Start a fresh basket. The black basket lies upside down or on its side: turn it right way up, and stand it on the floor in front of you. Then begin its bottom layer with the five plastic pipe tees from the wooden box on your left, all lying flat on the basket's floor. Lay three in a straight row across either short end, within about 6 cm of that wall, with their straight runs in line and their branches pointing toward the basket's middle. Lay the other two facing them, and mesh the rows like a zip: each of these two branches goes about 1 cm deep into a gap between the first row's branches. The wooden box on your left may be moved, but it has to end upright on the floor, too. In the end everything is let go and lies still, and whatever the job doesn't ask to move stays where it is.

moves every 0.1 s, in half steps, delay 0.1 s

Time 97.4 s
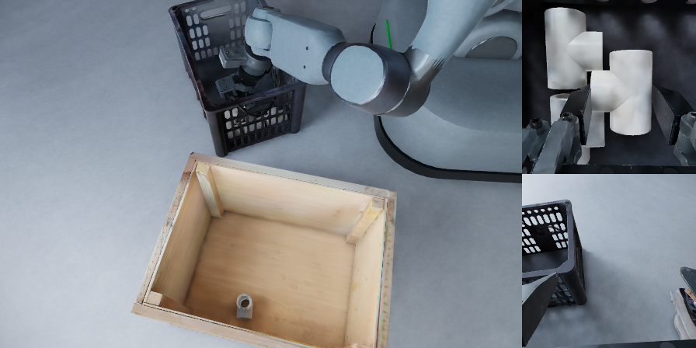C563 R516616508420557484479498598101e666562507 L479708403469595495465493593046e547600336

L500512498
L500510498
L500512498
L500508502500500500514
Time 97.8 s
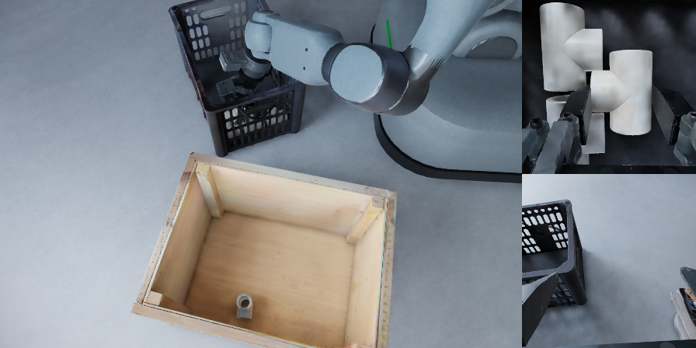C563 R516616508420557484479498598101e666562507 L479710403469595495465493593046e547600337

L500504502500498500509
L498500502500498500506
hold
hold
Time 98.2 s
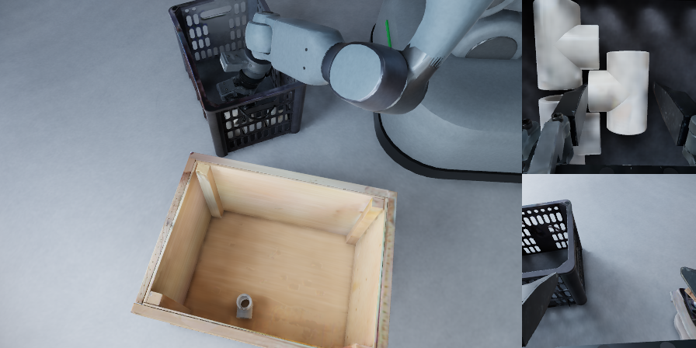C563 R516616508420557484479498598101e666562507 L479711403469595495465493593054e547601338

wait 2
L502484498
L502470500
L502442502502502502500
L500420502502504502500
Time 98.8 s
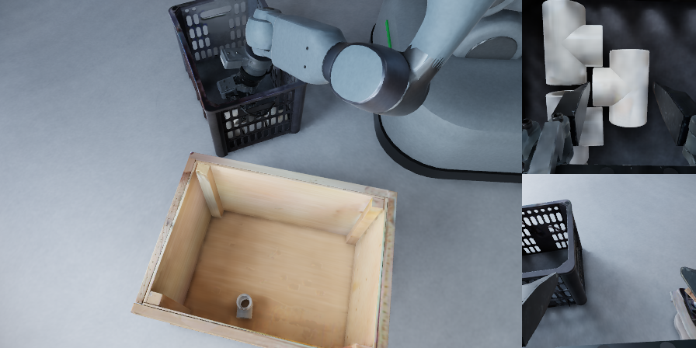C563 R516616508420557484479498598101e666562507 L480707403470595495464494593054e547600336

L496394504500512506500
L492380508500520510500e508478452
L490378502501528512500e511472443
L492384496503532514500
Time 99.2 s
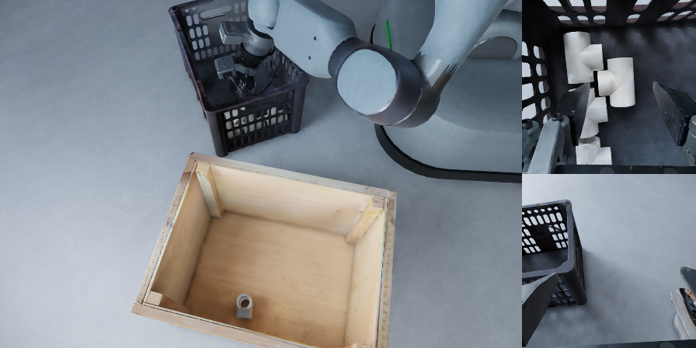C563 R516616508420557484479498598101e666562507 L479687402466594497474494596054e548595327

L487394487501536516500
L485402485501538516500
L487416477501538514500
L488426467501536514500
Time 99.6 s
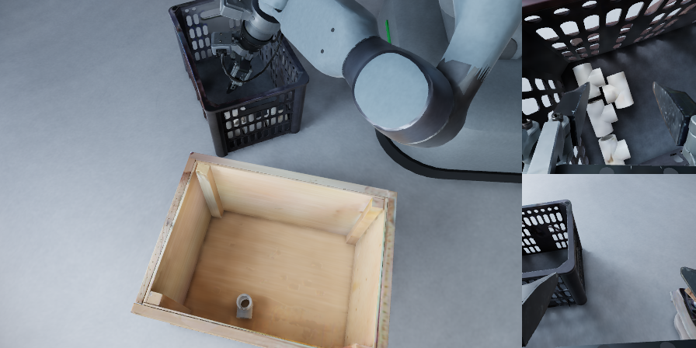C563 R516616508420557484479498598101e666562507 L477668399457590507500492600054e550585313

L488438457499536514500e529432429
L490446452499536512500
L489456444500534510500
L487460437498532510500
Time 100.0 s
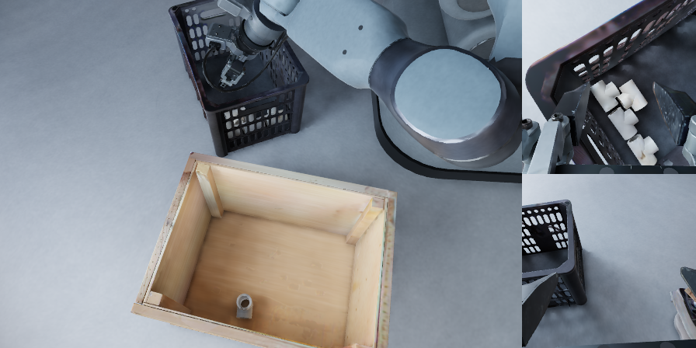C563 R516616508420557484479498598101e666562507 L475656390453586519526493596054e555571299

L489470432496532508491
L491474434498532506491
L491480428496528504486
L488482422494528502491
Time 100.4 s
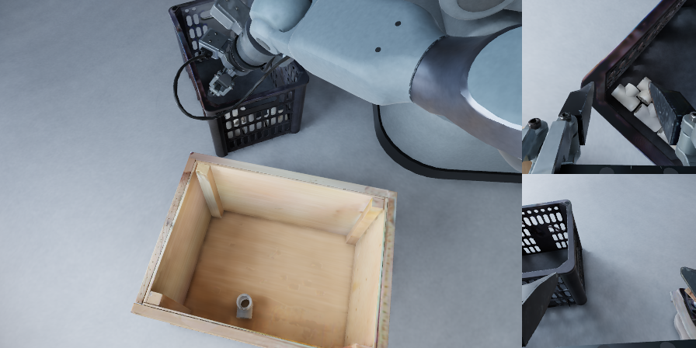C563 R516616508420557484479498598101e666562507 L473650378454583530549495587046e561556290

L491484426494528500488
L486486421492526500492
L488488422492526500488
L490488422492526498492
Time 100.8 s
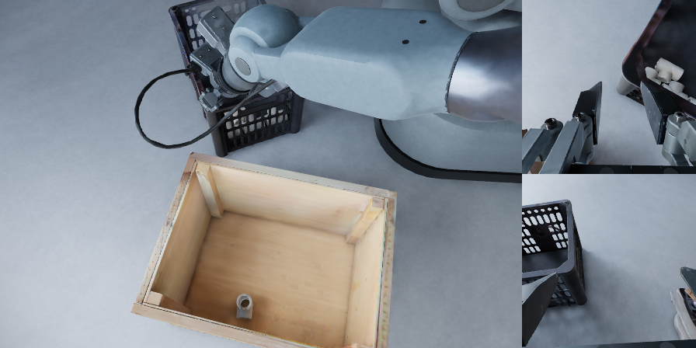C563 R516616508420557484479498598101e666562507 L471647365460584536567499575032e566546286

L488488420490526496488
L488488420490526496492
L488492420488524497488
L490496420488524497492
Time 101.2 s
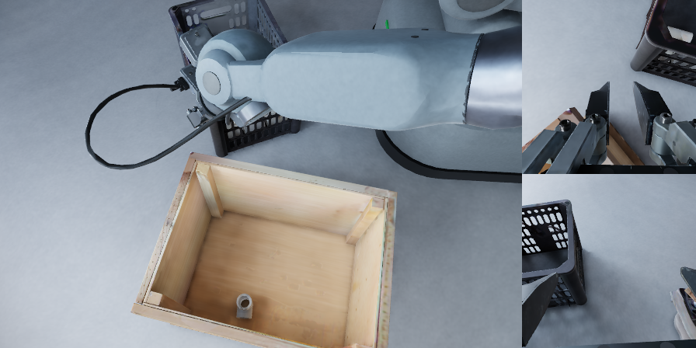C563 R516616508420557484479498598101e666562507 L470645351470588538581502559019e567542285

L492498424488526497490
L494500422486526495494
L497504426486526495494
L497508426486526495500
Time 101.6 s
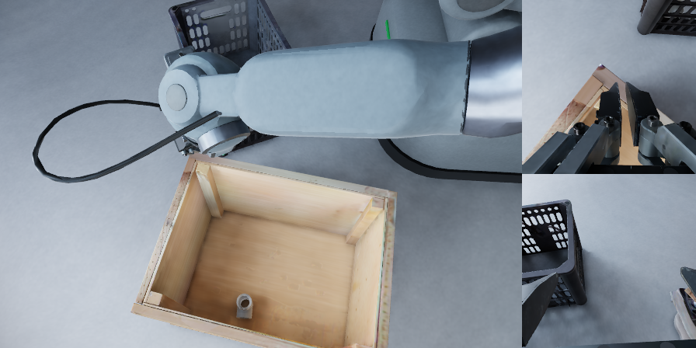C563 R516616508420557484479498598101e666562507 L470645336481592534591504541006e565541285

L503516426486526495495
L503518430486524495500
L507524430486524493500
L509526434486524495500
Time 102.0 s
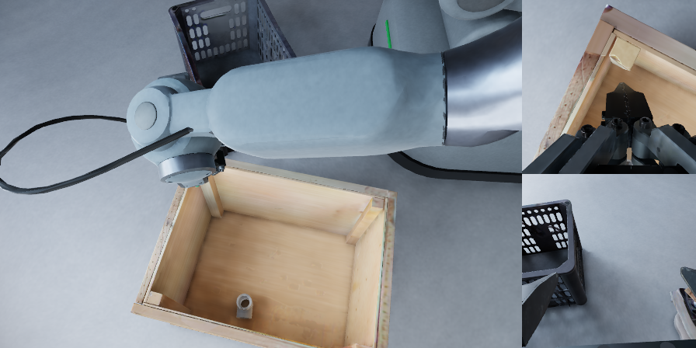C563 R516616508420557484479498598101e666562507 L471648321490596527597503522000e561542286

L511530433486524495500
L513534435486524495500
L513536439486522495500
L515538439486522495500
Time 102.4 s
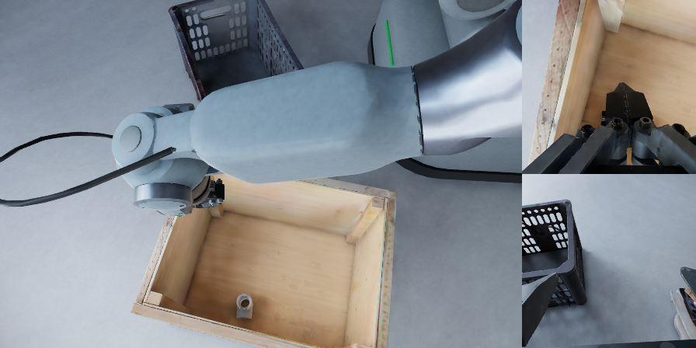C563 R516616508420557484479498598101e666562507 L473655309498598518600502504000e557544288

L515540441486524495500
L517542441486522493500
L517544443486522493500
L517544443486522495500
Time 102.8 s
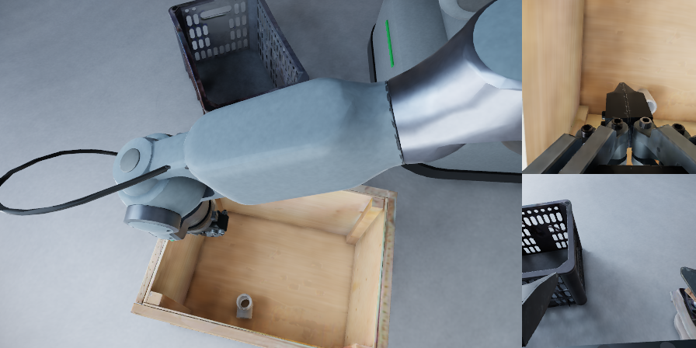C563 R516616508420557484479498598101e666562507 L476663297504600508599497486000e554547290

L517546445486522495500e490526510
L519548445486522493500e489528513
L516552451488520495500
L514552449488520495500
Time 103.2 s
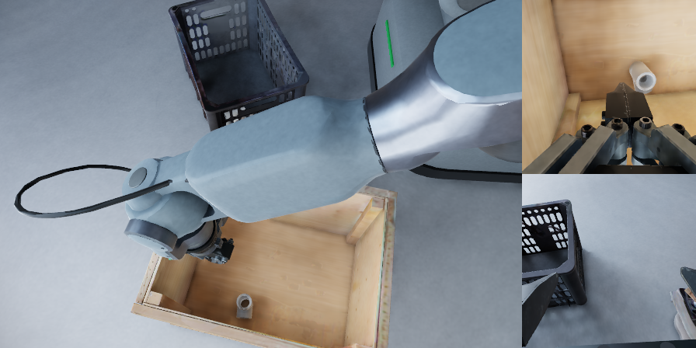C563 R516616508420557484479498598101e666562507 L479672286508600497595492470000e551551292

L518556451490518494500
L514552457490516494500
L515534469492510496500
L509530480496506498500
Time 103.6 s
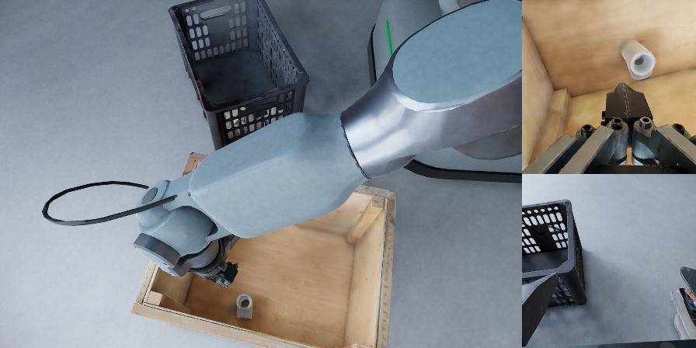C563 R516616508420557484479498598101e666562507 L481682278510599489590486459000e547556295

L507532482496506498500
L509532484496506496500
L507524488498506496500
L504514490
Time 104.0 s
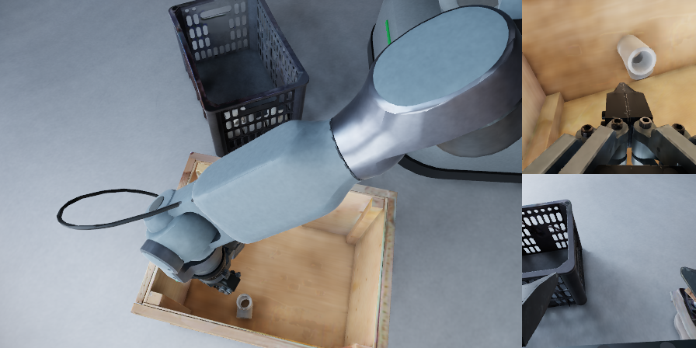C563 R516616508420557484479498598101e666562507 L482688275511598486588484456000e545559298

L504512492
L504514494
L504516496498502500500
L504516496
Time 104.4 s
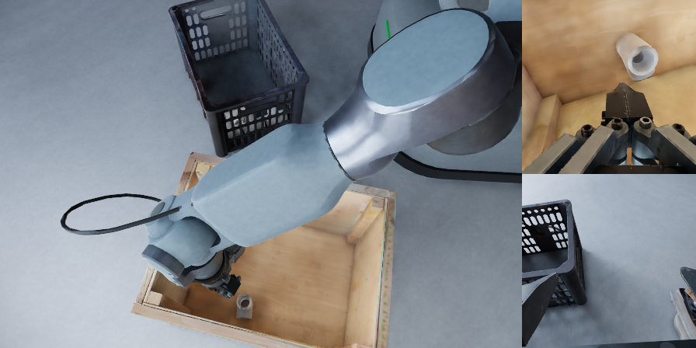C563 R516616508420557484479498598101e666562507 L482690274511598486588484455000e544560299

L504516496
L504514496
L504508496
L502504498
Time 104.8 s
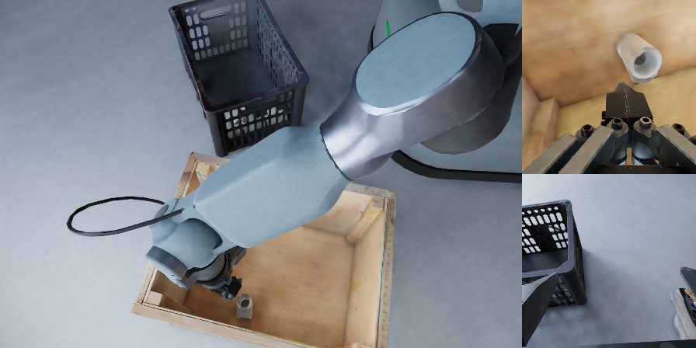C563 R516616508420557484479498598101e666562507 L482693274510598485588484455000e543562300

hold
hold
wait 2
L502514498
L504526498500504500500
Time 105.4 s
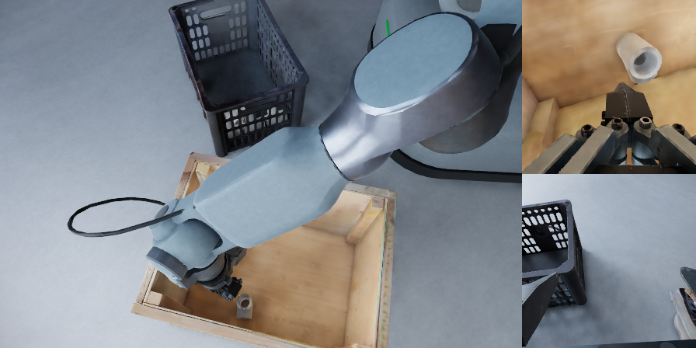C563 R516616508420557484479498598101e666562507 L482694274510598485588484454000e542563301

L506536496
L508540494
L514532493
L522522493
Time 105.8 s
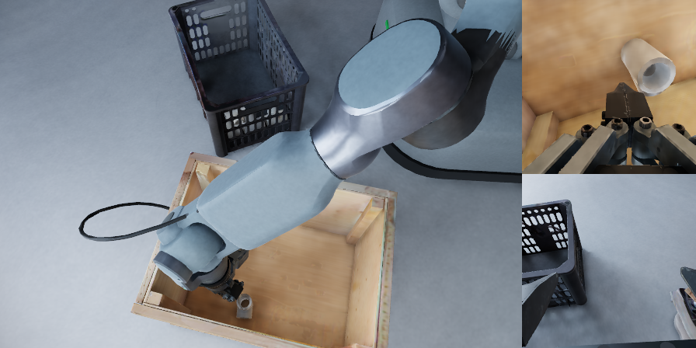C563 R516616508420557484479498598101e666562507 L483701274510598485587484452000e541566304

L528506491
L534494492
L534490494
L534492502
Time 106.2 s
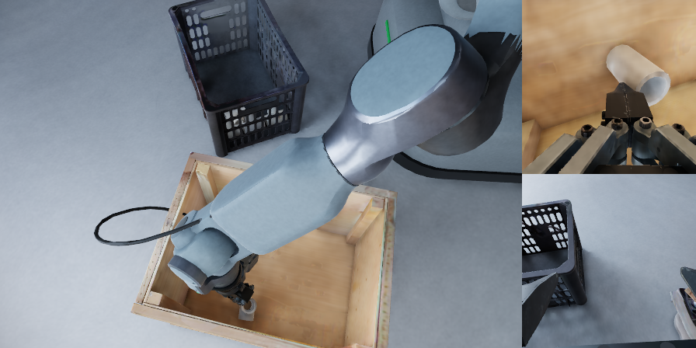C563 R516616508420557484479498598101e666562507 L488702272510598485587484453000e544565302

L532488505500502500514
L534480500500502500507
L534484496504502506540
L530492495507504512538
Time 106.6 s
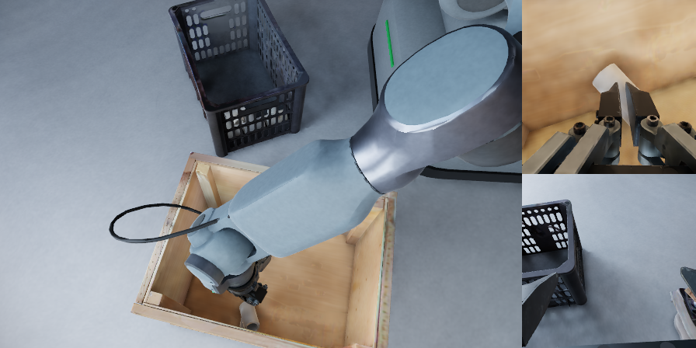C563 R516616508420557484479498598101e666562507 L494699272509599485587485452011e550561296

L528496493506504510529
L522496497506502508510
L518498499506502508534
L518498493504502506533
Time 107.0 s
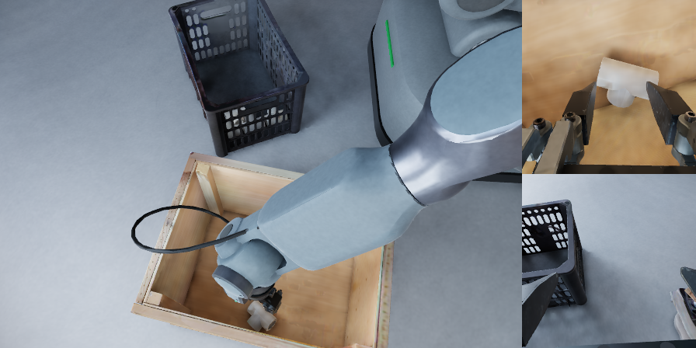C563 R516616508420557484479498598101e666562507 L499698271501599490586494450048e557556291

L516498493502502506524
L516498495504502508507
L518498495504500506500
L514498493
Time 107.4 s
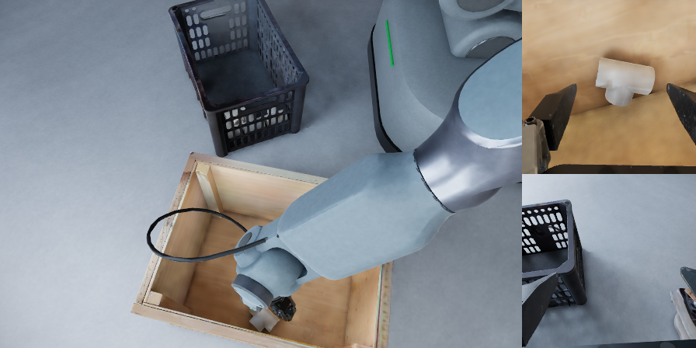C563 R516616508420557484479498598101e666562507 L501698270496600493586500449076e561553289

hold
hold
hold
L498508498498508502500
L496514494494514504500
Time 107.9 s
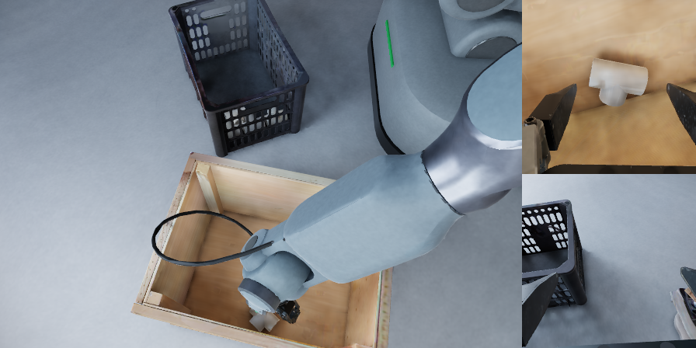C563 R516616508420557484479498598101e666562507 L502698270495600493585501448076e562553288

L498520494492520504500
L496520494490524506500
L498528496494518504500
L500532498496510502500
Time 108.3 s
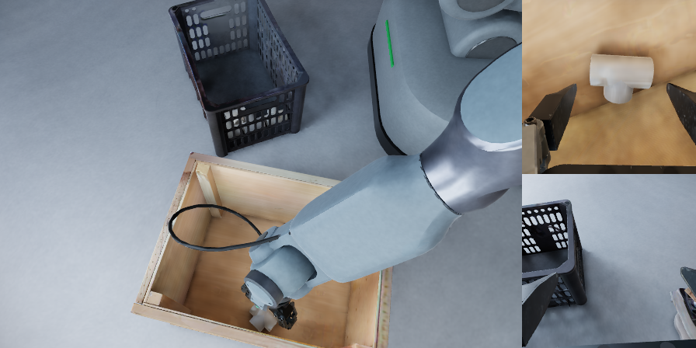C563 R516616508420557484479498598101e666562507 L501701268490599489577501436076e561554289

L498530494496508502500
L498520492
L500516492
L498514494
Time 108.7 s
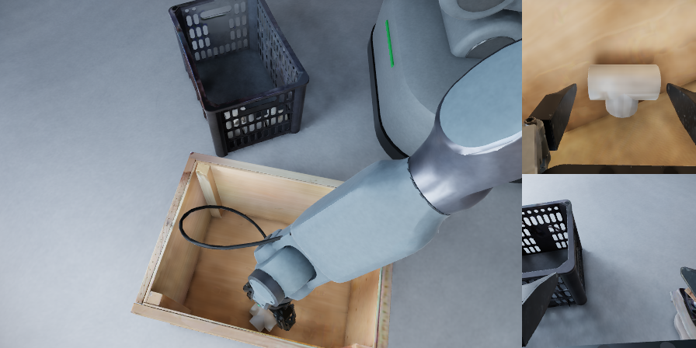C563 R516616508420557484479498598101e666562507 L500706268488598488574501433076e560558291

L500516496
L500516496
L500510496
L500508496
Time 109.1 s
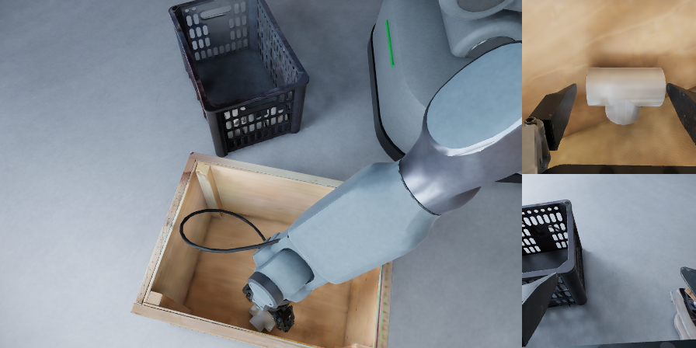C563 R516616508420557484479498598101e666562507 L500709267488598488574501433076e559560292

L500512496
L500510498500500498473
L502504498500500498473
L500500496500500500481
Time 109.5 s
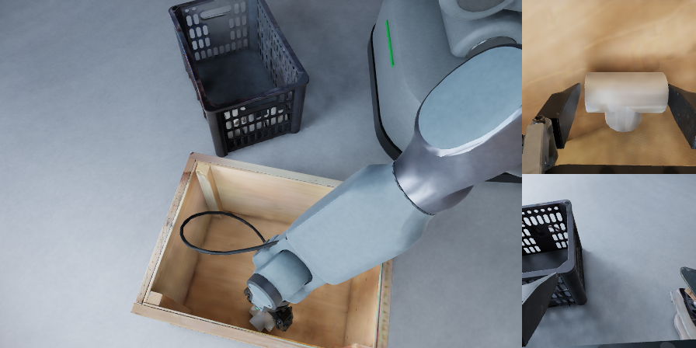C563 R516616508420557484479498598101e666562507 L500711267488599488574500433065e558562293

L498498498500500500491
L498498498500500500491
L500500498498500500491
L498500498
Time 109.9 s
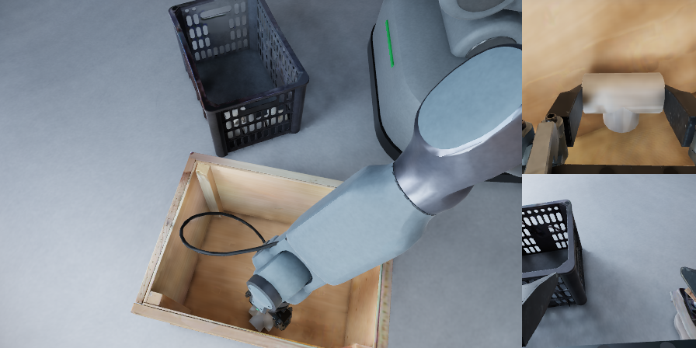C563 R516616508420557484479498598101e666562507 L500711267488599488574500433060e558562293

hold
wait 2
L498486502
L498472504
L492450508498500504490
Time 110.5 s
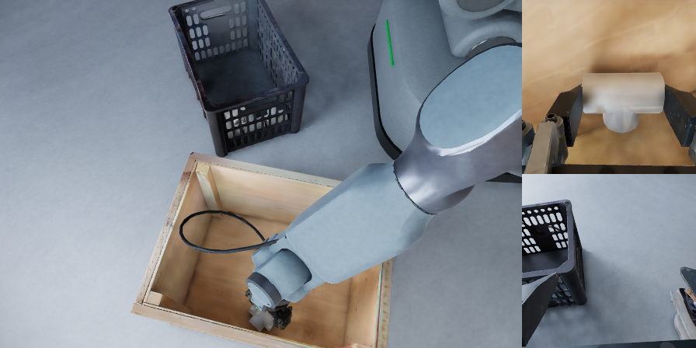C563 R516616508420557484479498598101e666562507 L500710267489599487574500433060e558560292

L491438514
L482424537496500508490
L474414549494502510490
L475418565494504510490
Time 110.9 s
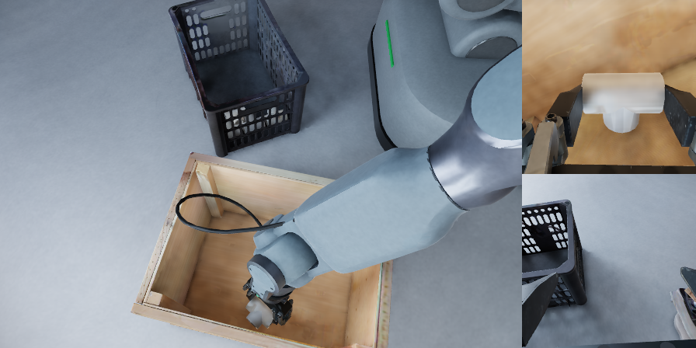C563 R516616508420557484479498598101e666562507 L499696269486597483574499433060e563551287

L473424563494502510490
L475434563494502510490
L475438557495504512490
L479444557495504512490
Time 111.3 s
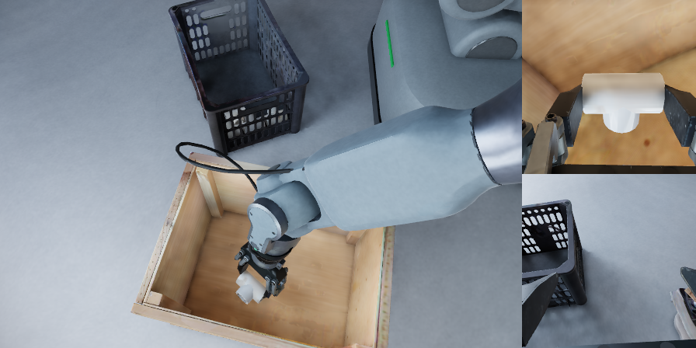C563 R516616508420557484479498598101e666562507 L494682279479595478574501432060e569542284

L478446553494502510490
L477446555494504510490
L477446555495504512490
L481448555495504512490
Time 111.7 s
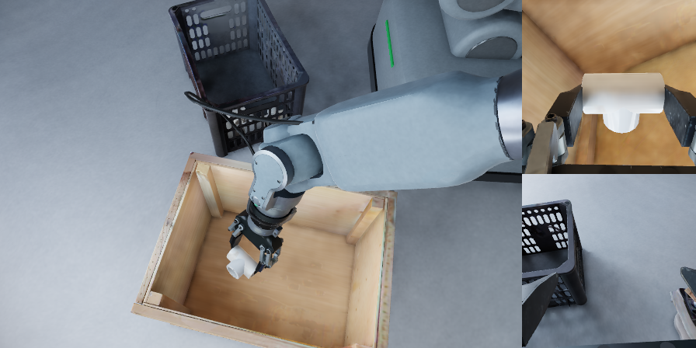C563 R516616508420557484479498598101e666562507 L490671289471592473572502431060e571539283

L479450557495504514490
L479450557497504514490
L481452559497506512490
L481452557497506514490
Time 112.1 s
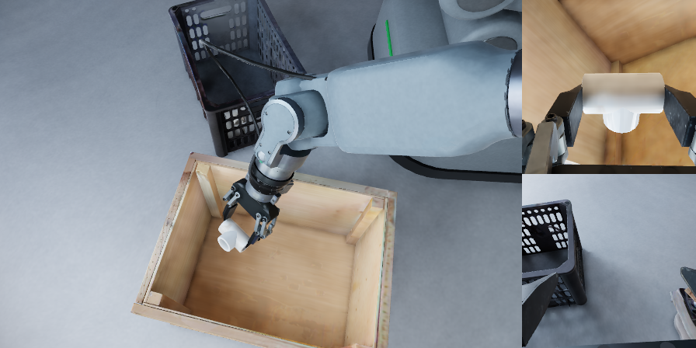C563 R516616508420557484479498598101e666562507 L486662299462588470570506429060e572538283

L481454559497506516490
L483456561497506514490
L483458563499506514490e502514502
L481460569499508516490e500518502
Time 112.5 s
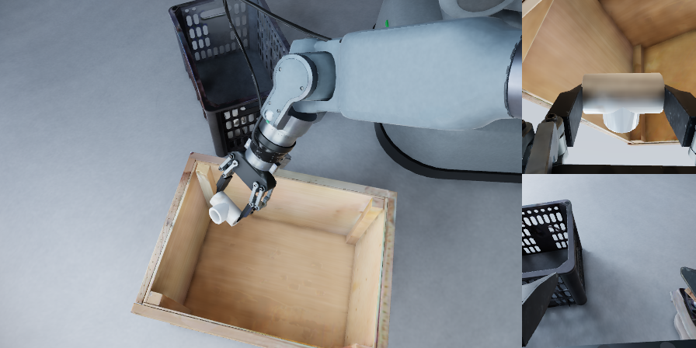C563 R516616508420557484479498598101e666562507 L482653310452582469566510426060e572538283

L487466567499508514490
L491470570501508514490
L487470569501508514490
L491478572503508512490
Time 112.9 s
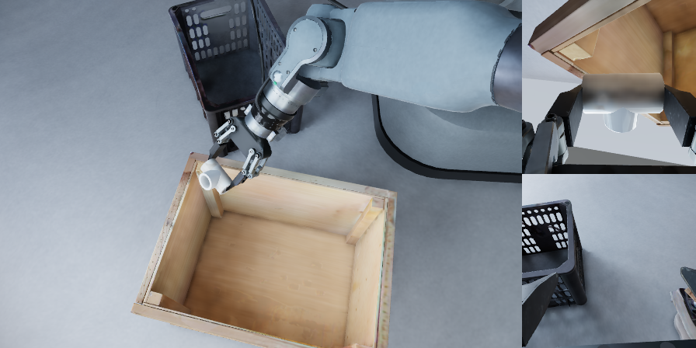C563 R516616508420557484479498598101e666562507 L478645322441575470561516422060e570542284

L493480572503506512490
L495484572503506512490
L495490574504506510490
L495496574504506508490e487552517
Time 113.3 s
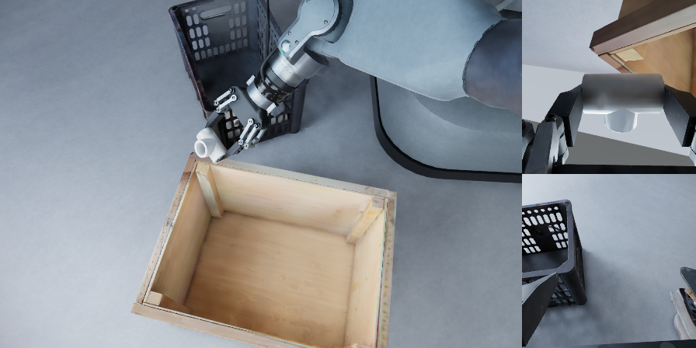C563 R516616508420557484479498598101e666562507 L476640336433570474555522420060e566548286

L495496574504504508490e489558521
L497502574506502508490
L497502574508504508490
L497508572508502504490
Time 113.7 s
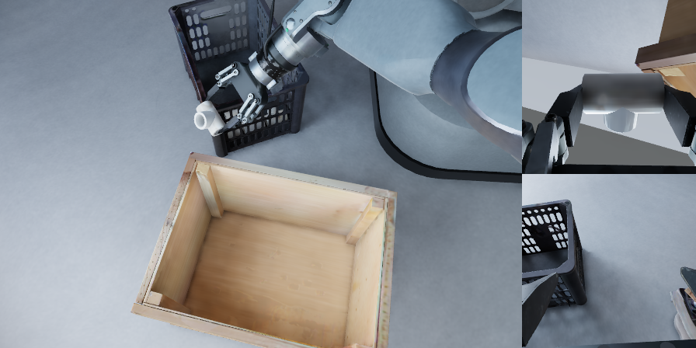C563 R516616508420557484479498598101e666562507 L474639351428566478551528419060e562559290

L499512570506500502490e492566534
L497512570506500504490e498572538
L501518566508500502490
L501520566510498500490
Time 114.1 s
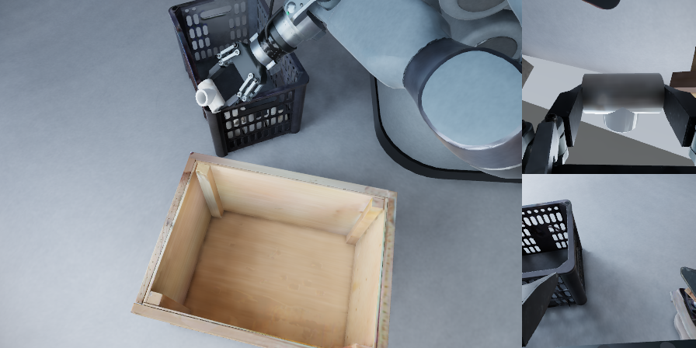C563 R516616508420557484479498598101e666562507 L474641366426565482549534420060e559571297

L499520568510498502490e506568546
L501524568510498500490e516574549
L507532562512494495490
L505532560514494497490
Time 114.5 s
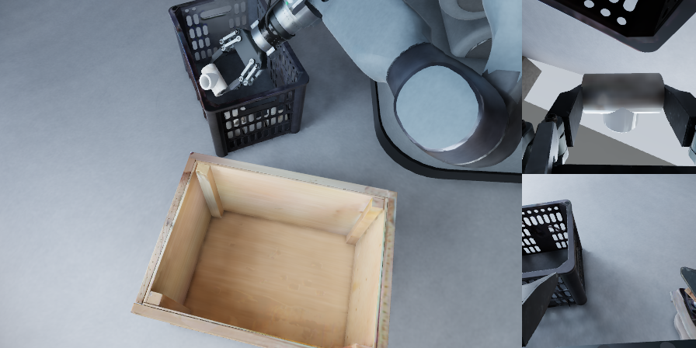C563 R516616508420557484479498598101e666562507 L474645380427566486550539423060e559584307

L505534560514494497490e527562555
L507540558516492493490e541568558
L513546555520490491490
L514552543524486489490
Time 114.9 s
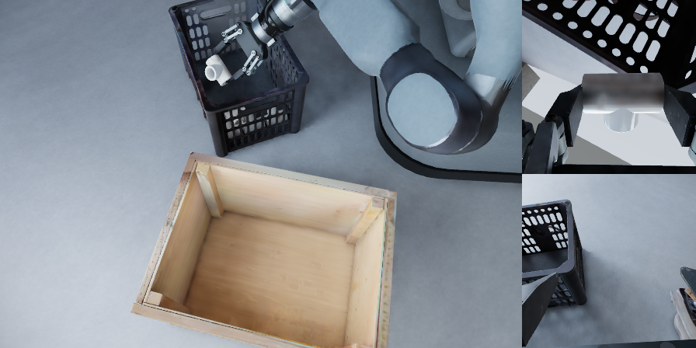C563 R516616508420557484479498598101e666562507 L475652393429570490555546430060e563595318

L518560537525482485490e550548552
L519560525525480483490e565550555
L525564517527478479490
L522560505523474479490
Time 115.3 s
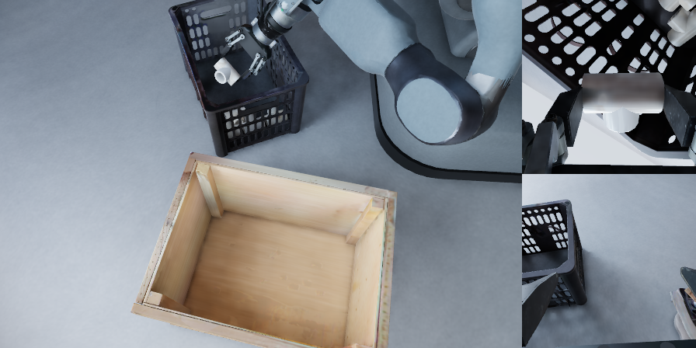C563 R516616508420557484479498598101e666562507 L478663401438578496567551446060e572604327

L522554503521474479490e552532552
L524554505521474479490e559534561
L528554501519470477490
L526550499517470477490
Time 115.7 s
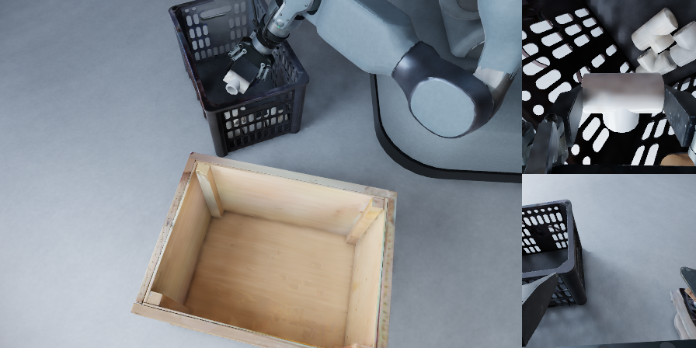C563 R516616508420557484479498598101e666562507 L483673403451587499582546467060e580610337

L524546503515472477490e527522561
L526546505513470475490e525522569
L528546509513470475490
L524542507511470475490
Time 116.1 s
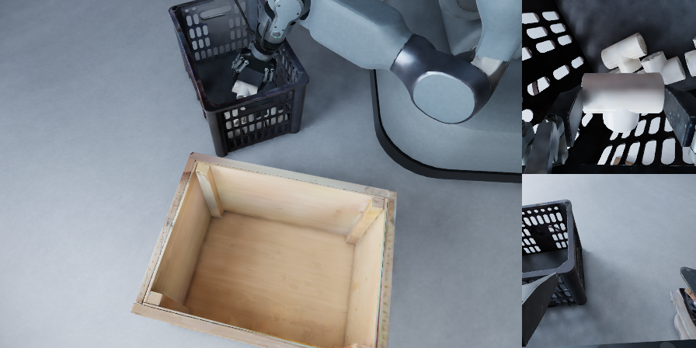C563 R516616508420557484479498598101e666562507 L488682405466594500593534489060e584613348

L524540509511468475490
L521538513511468477490e497508556
L521538511509470478490e498506552
L514524505505482486490
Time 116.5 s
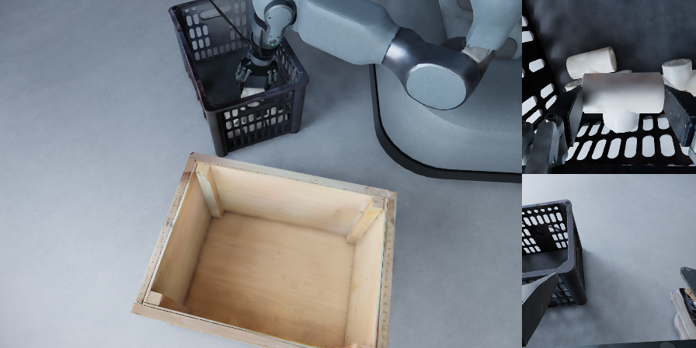C563 R516616508420557484479498598101e666562507 L493690408482598502598518512060e583615357

L510520504503484488490
L512520505505482488490
L510520508505484488490
L508516504502488492490
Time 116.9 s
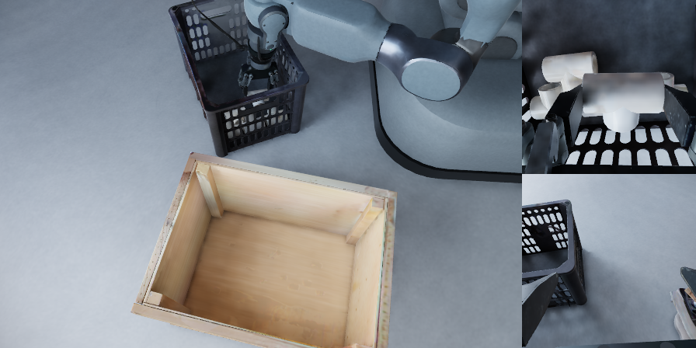C563 R516616508420557484479498598101e666562507 L495694409490599504597508524060e582616363

L506512506502490494490
L506512506502490494490
L506514502502490492490
L508516504502490492490
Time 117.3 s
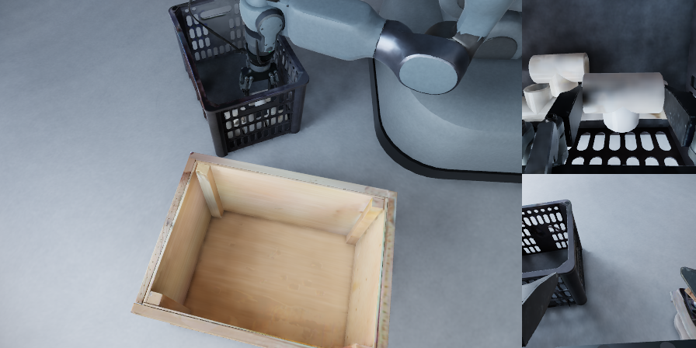C563 R516616508420557484479498598101e666562507 L497697410495600505595504531060e581616367

L504512500500492496490
L504506500
L502502498
L502502498
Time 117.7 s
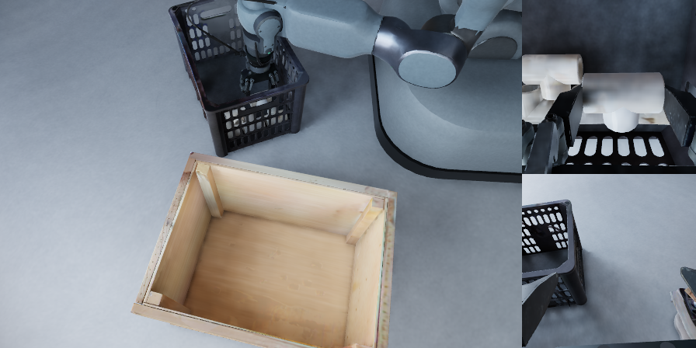C563 R516616508420557484479498598101e666562507 L497698411497600505594501534060e581616371

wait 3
L496512502506500502490
L488524507514498503490
L494536502510498502490
L500540498e492500490
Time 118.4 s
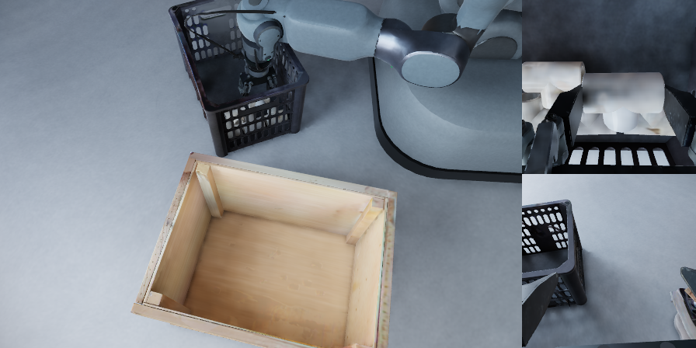C563 R516616508420557484479498598101e666562507 L495701411495599510594501535060e582616371

L504532504e487500485
L500524496
L498520498
L498514500
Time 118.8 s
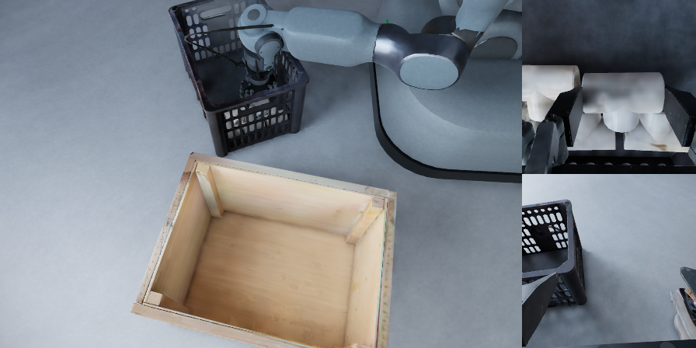C563 R516616508420557484479498598101e666562507 L496707411495599511593500536060e581616370

L496510506
L492506510e484498495
L492506510e482498491
L494508506
